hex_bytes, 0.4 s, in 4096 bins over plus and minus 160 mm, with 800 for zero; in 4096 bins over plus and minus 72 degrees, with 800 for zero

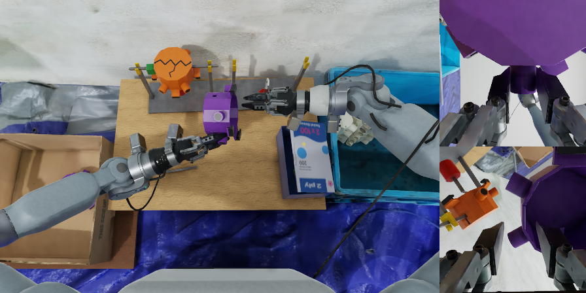R 61 751 346, -97 21 9, -19 -53 -83, 34. L 0 728 238, 94 -17 29, -20 -98 7, 23. Camera 1184, -2 96 28, 100 2 0

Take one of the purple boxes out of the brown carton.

8008089A0800800800A98800800800800800800FFF
